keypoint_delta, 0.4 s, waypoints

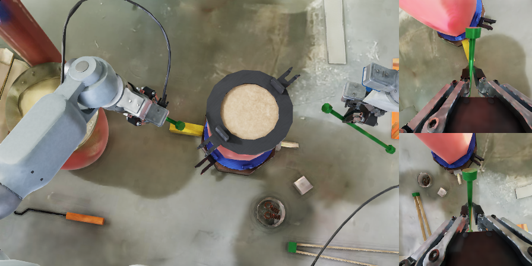R 355 1068 289, -24 97 -3, 24 9 97, 10. L -95 1102 306, 38 92 3, -45 21 -87, 10. Camera 1247, 0 97 23, 100 0 0

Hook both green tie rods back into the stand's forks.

R491472522415458547411454528 L483459418585448510565451497
